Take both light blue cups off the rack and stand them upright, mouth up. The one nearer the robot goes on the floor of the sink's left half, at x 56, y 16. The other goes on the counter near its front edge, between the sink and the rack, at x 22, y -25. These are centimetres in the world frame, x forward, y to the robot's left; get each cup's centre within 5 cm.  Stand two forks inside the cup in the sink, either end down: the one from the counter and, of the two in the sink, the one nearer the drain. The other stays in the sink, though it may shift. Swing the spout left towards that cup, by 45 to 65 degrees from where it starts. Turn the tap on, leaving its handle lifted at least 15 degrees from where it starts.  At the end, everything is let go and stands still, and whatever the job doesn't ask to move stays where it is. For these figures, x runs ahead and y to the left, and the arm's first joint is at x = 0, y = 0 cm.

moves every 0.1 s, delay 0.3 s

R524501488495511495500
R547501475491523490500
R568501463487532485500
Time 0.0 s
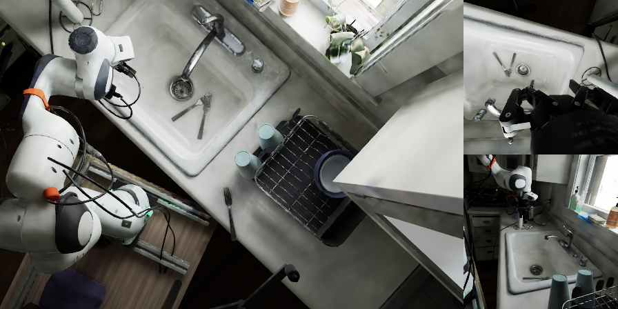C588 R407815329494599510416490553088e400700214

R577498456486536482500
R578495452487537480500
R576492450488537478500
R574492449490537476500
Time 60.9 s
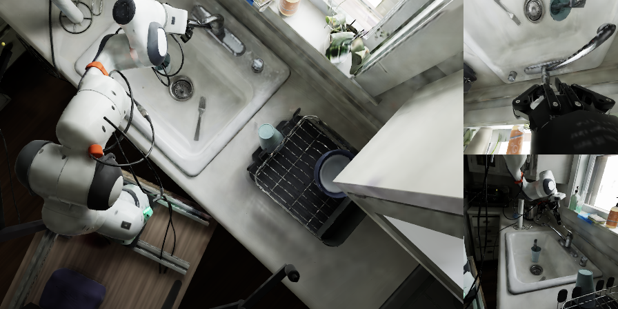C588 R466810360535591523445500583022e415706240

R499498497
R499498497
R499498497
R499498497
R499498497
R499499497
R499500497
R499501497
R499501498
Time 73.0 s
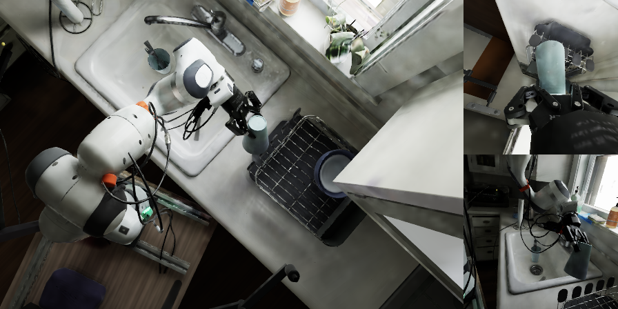C588 R520800271559551438539549578065e418703230

R465511459465472557490
R465516459467472558490
R465520459469471558490
R465525459472471559490
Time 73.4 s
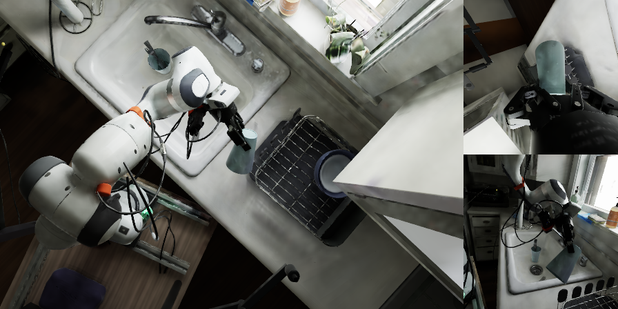C588 R511802260550554432484583553065e416702226

R465528460473471560490
R465532461476471560490
R466535463479470561490
R470541468483474555490
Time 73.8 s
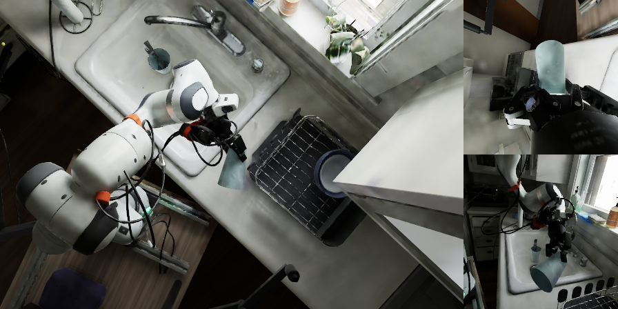C588 R503810248539555427429569513065e415702223

R474546473487477549490
R481552482492485535490
R487558490495491523490
R492563497498497514490
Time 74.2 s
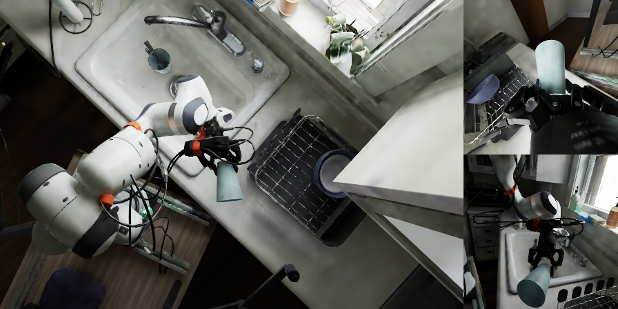C588 R495821237530557423405520478065e417702223

R496565500499499508490
R499560501499501505490
R502554501
R505540502
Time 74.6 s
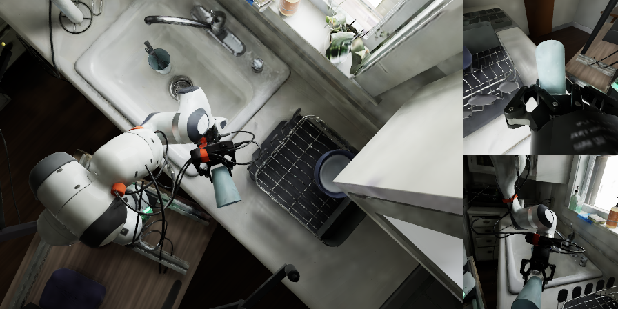C588 R491837235526559424405502469065e422704230

R508529503
R509518503
R509511503
R509505503
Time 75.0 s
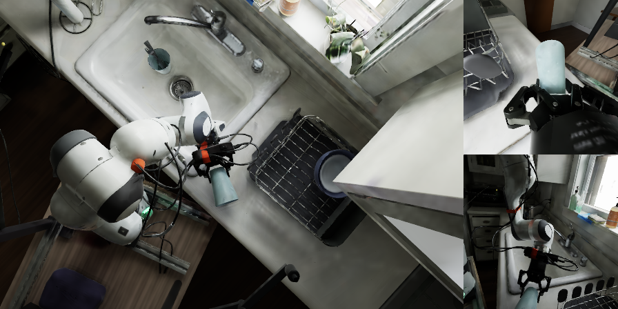C588 R489852234524559423405498469065e428709241

R508502503
R508500503
R507500502
R507500502
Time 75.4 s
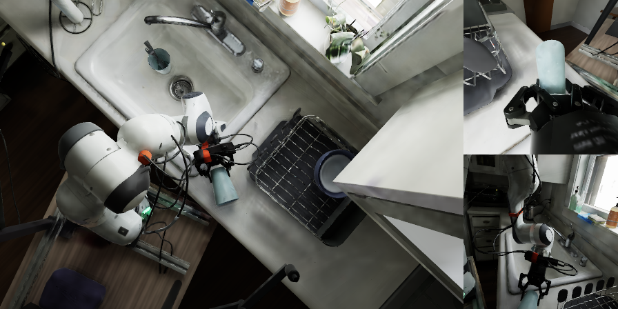C588 R490854234524559423405498469065e430711244

R506500502
R504501501
hold
hold
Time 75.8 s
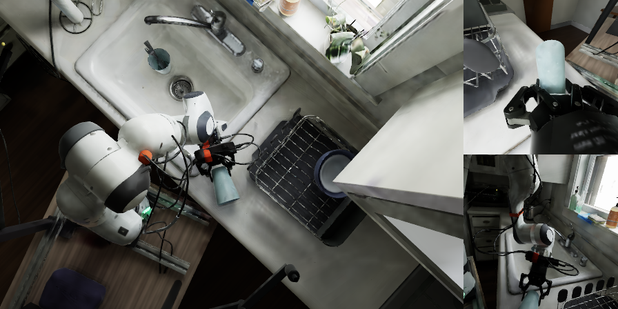C588 R491854235524559423405499470065e431711244

hold
hold
R498499501
R499499501
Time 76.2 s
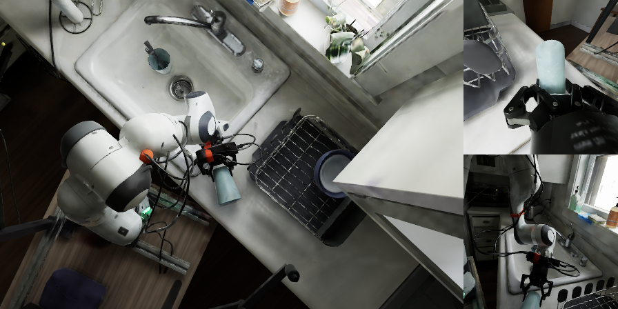C588 R492855235523559423404500471065e431712245

R499499501
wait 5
R499499499500500500524
R499499500500500500524
R498489503503500501524
R496480507505500502517
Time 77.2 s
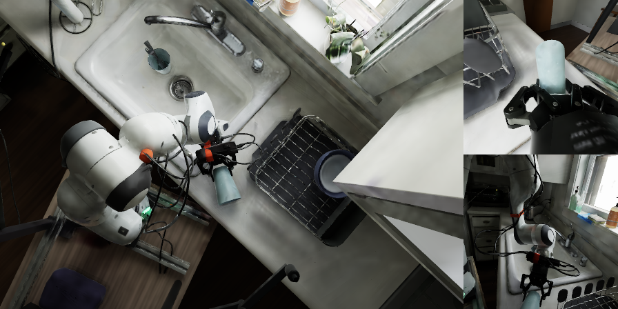C588 R492855235524559423405500470065e431712245

R496473505514500505508
R495468501522500508500
R494471495532500512500
R494475489538500514500
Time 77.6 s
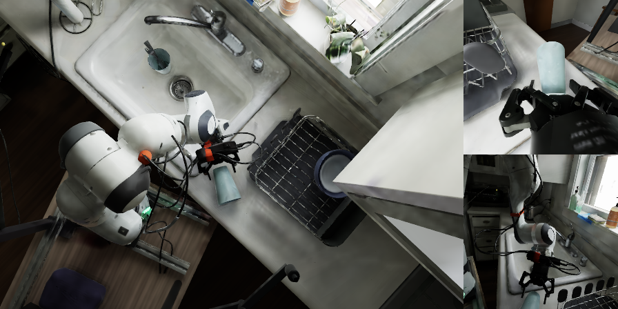C588 R493852237524562425405501470088e429710240

R492482487542500514500
R491487489543499514500
R490492492543498513500
R491494495543497512500
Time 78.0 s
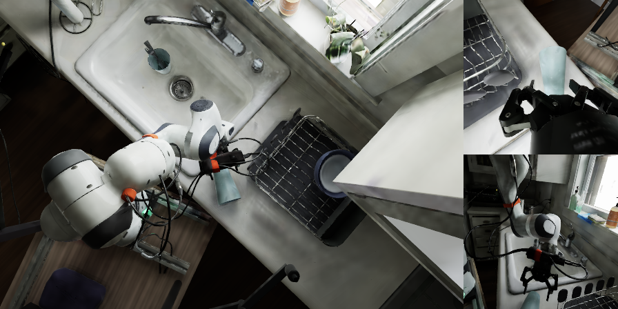C588 R495846236515584447404499472088e422703222

R493496497541497511500
R495496498539497510500
R496496501532497507500
R497496505525497505500
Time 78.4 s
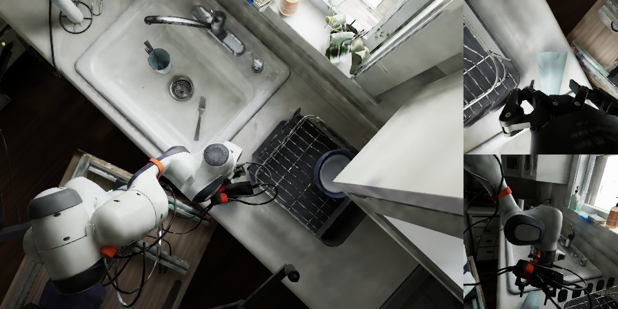C588 R494845232501599486404498473088e414701204

R498497508516497502500
R498497509510497500500
R498497508505498500500
R499498506504498499500
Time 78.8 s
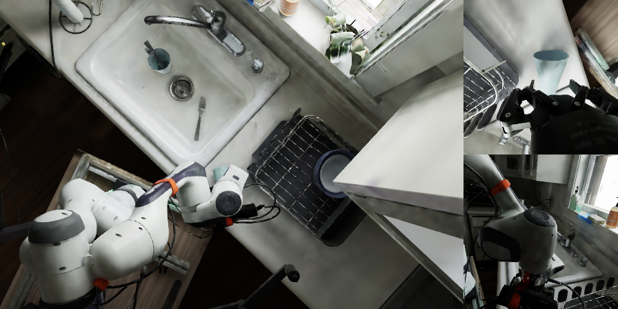C588 R493844230494599513404498472088e412703194

R499498504503498499500
R499498503503498499500
R500498502
R500498502
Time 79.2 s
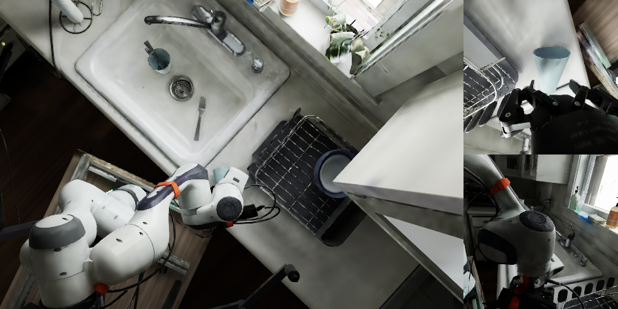C588 R493844232494599516404499471088e412703192

hold
hold
hold
hold
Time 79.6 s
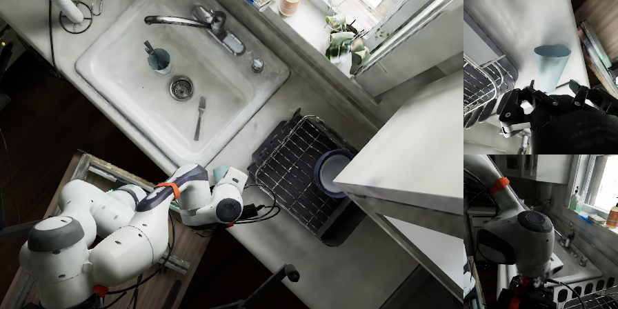C588 R493843232494598518405500470088e412703192

R501501498
R501501498
R501501498
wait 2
R500514500
R500528501
R499536502498500500500
R499538501495499501500
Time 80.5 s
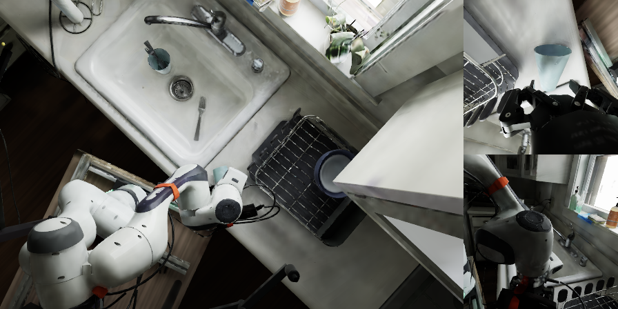C588 R493844233495598519405501470088e413703192

R501529499494498500500
R504520498494498500500
R506511497495498499500
R507504498497499499500
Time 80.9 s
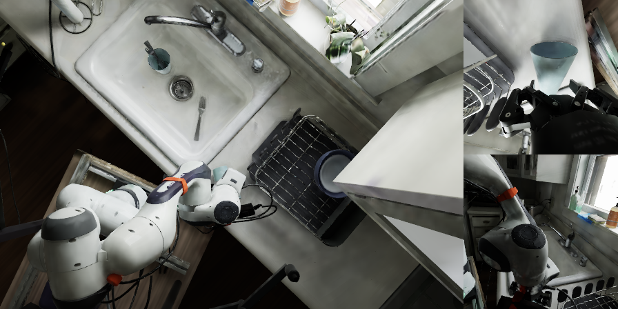C588 R491853234494598521404500471088e419703199

R507500499
R506499500
R506498501
R506498502
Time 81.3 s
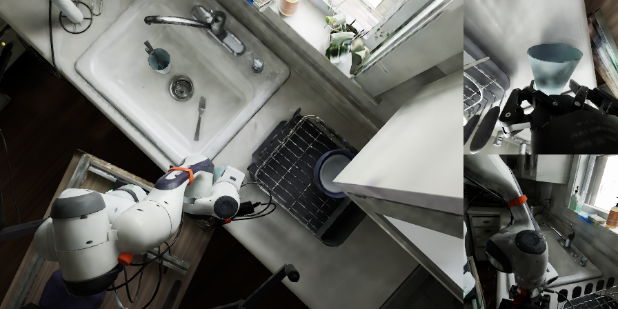C588 R491856233494598518405500470088e423703205

R505498502
R503499501
hold
hold
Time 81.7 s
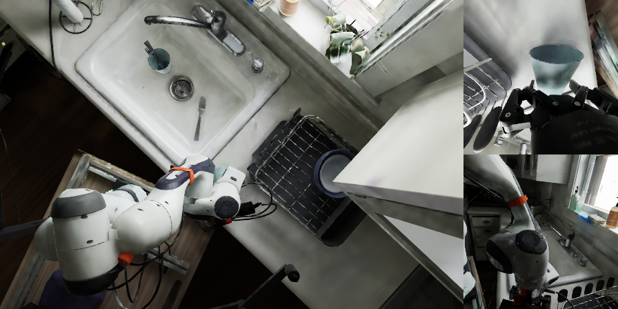C588 R492856234495598518405501470088e423703206

hold
hold
hold
R499500501500500501460
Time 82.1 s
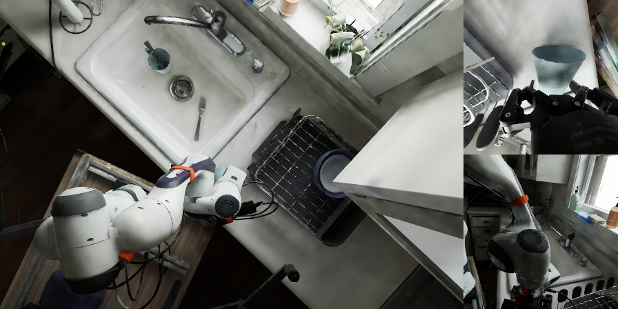C588 R493856233495598517405501469088e424703207

R499500501500500501460
R499499501500500501460
R499499500500500501460
R498492500493500498460
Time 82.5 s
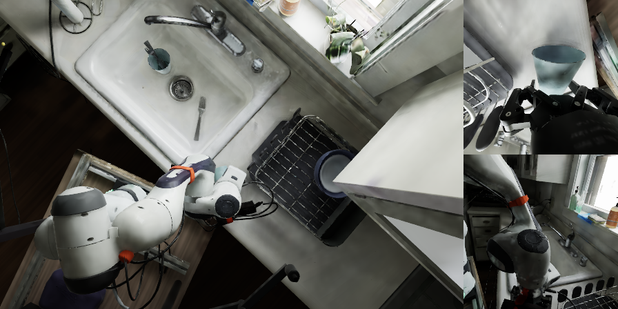C588 R492856233495598517405500469076e424703207

R498484499486500496460
R495480499477500492460
R491479500472501489490
R487480500468501487490
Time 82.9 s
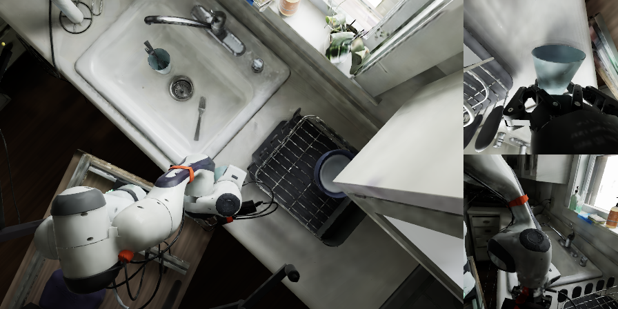C588 R492855233495599511405498469070e422702207

R485481499465501486490
R486483499463501485490
R489483498462501484490
R495485497462500483490
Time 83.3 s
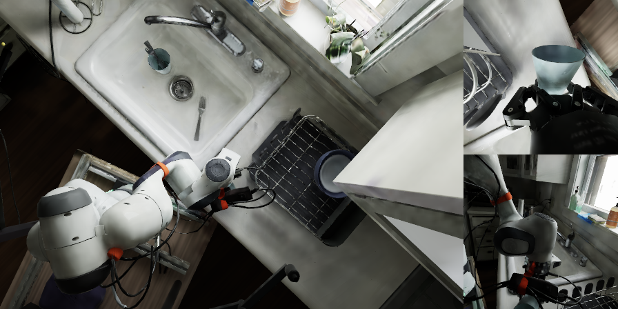C588 R489850233503598479405496469070e417701208

R499489498461499484490
R503496499460498484490
R506502500460498485490
R509507501460497485490
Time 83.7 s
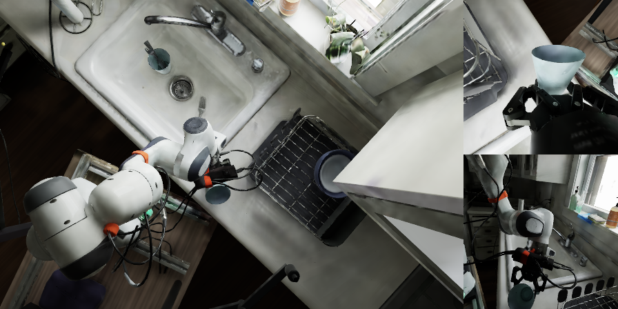C588 R484845232514581444404497472070e417702218

R511510502461497486490
R512512503468497488490
R512514503475497490490
R510515503485498493490
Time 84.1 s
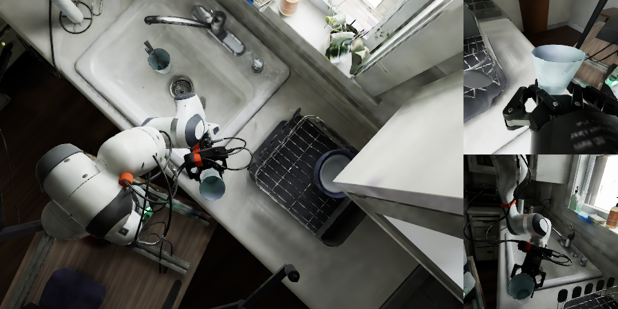C588 R483843231523552417404498472070e424707237

R509513502492498496490
R507509502496498497490
R505505501499498498490
R503502501
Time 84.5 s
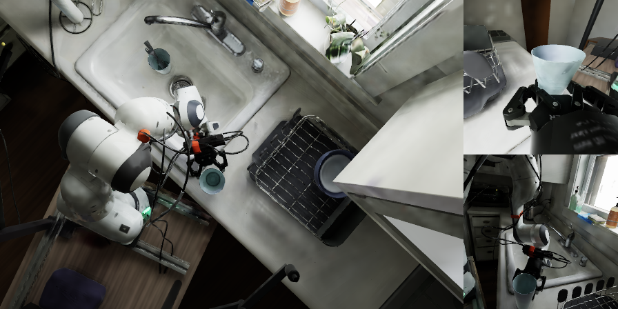C588 R484848231526532409404498472070e430717254

R502502501
R502502501
R502502501
R502502501
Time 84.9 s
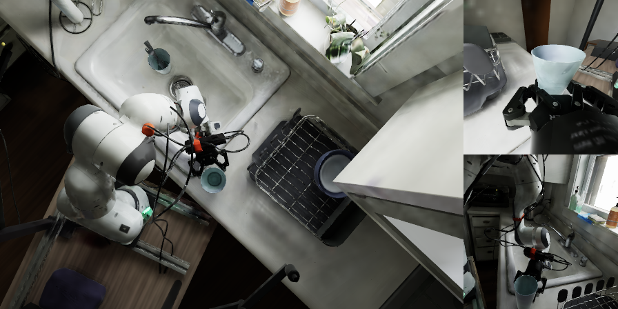C588 R485849231526531409404498472070e431719257

R502502500
R501502499
R500501498
R500501498
R499502498
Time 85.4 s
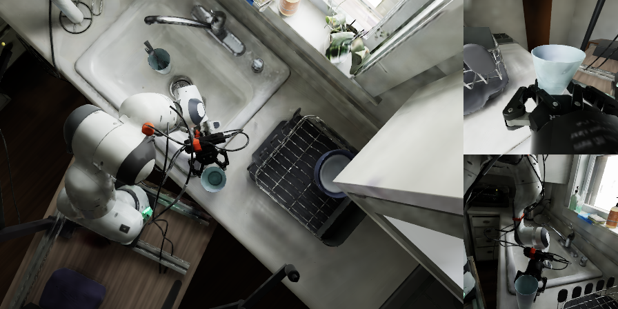C588 R486849232528531409405500470070e431719257

R499502498
R499501498
R499501498
R499501499500501500519
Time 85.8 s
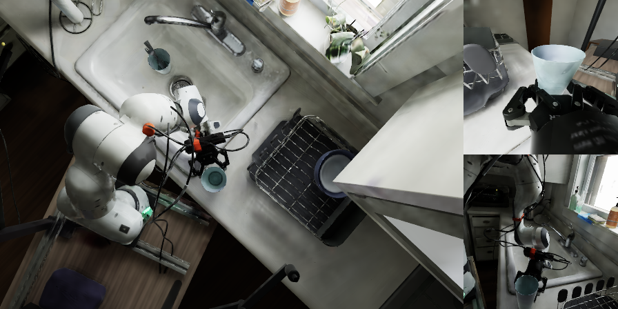C588 R486849232529531409405500470070e431719257

R498501500500501500519
R494496514500500500519
R490490527500500500512
R486479541
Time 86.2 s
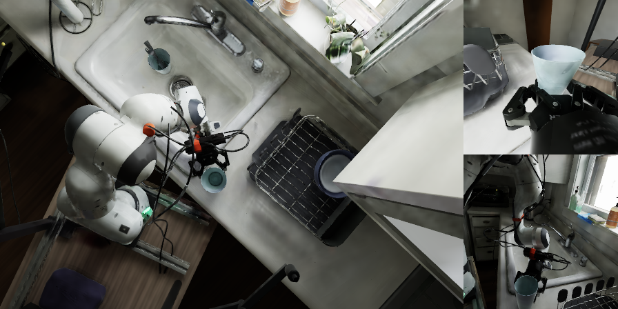C588 R486849231528530409405500470076e431719257

R483468550
R481455556
R479445557
R481448548500502503500
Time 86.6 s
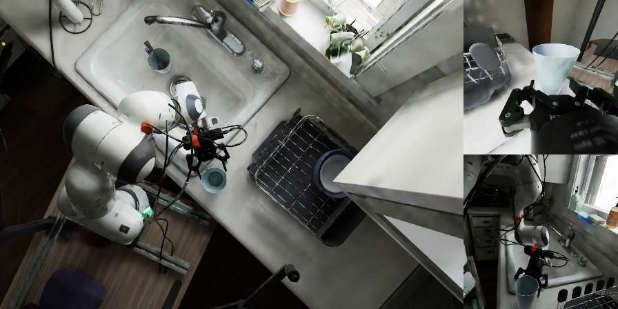C588 R484847239530531410405501468089e430718257

R483454538500503503500
R487469522500503504500
R490481511499503504500
R491490505499503504500
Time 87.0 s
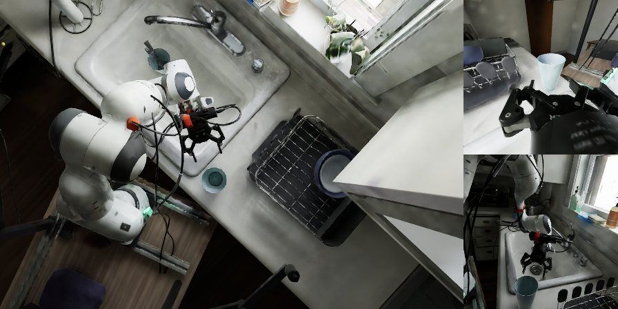C588 R480834254532530410405503468089e425716256

R491493503499503503500
R491493503499503503500
R491493503499503503500
R493494504499502503500
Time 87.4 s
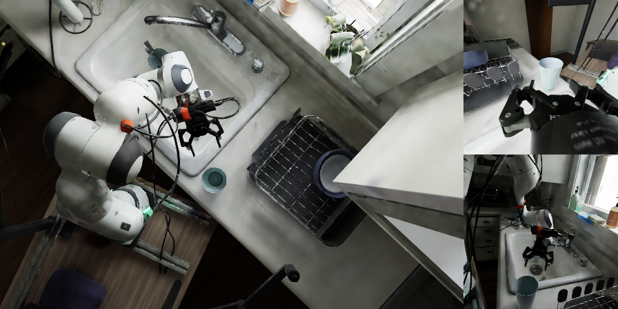C588 R480831256531531410405503468089e423714254

R496495504
R498497502
hold
hold
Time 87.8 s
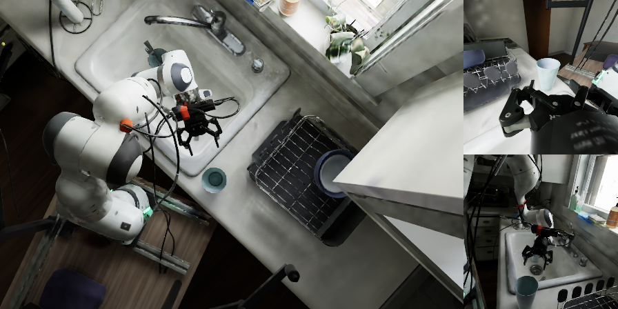C588 R478830256528531409405500470089e423714254

hold
hold
hold
hold
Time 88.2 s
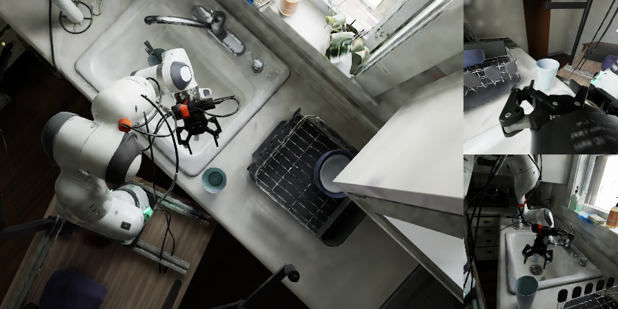C588 R478830256528531409404499471089e423714255

hold
hold
hold
hold
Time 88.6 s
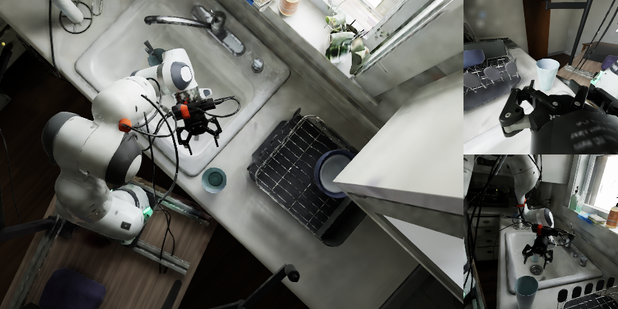C588 R478830256528531409404499471089e423714255

hold
hold
hold
hold
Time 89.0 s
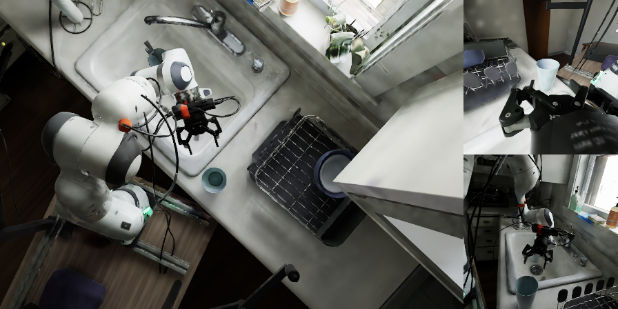C588 R478830256528531409404499471089e423714254

hold
hold
hold
hold
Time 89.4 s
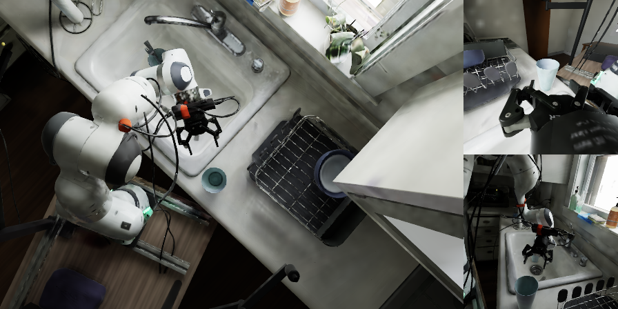C588 R478830256528530409404499471089e423714254

done
